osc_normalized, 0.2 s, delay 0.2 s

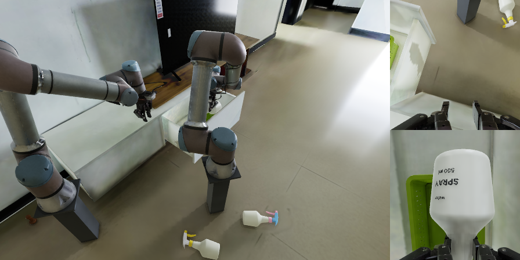R 559 -474 352, -9 13 -99, -82 -57 1, 29. L 333 -49 541, -8 -9 -99, -80 60 1, 36. Camera -603 -117 1314, 70 -16 -69, -22 -98 0

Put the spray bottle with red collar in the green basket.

[0.000, -0.004, 0.004, 0.000, 0.000, 0.000, 1.00, 0.000, 0.000, 0.000, 0.000, 0.000, 0.000, 0.18]
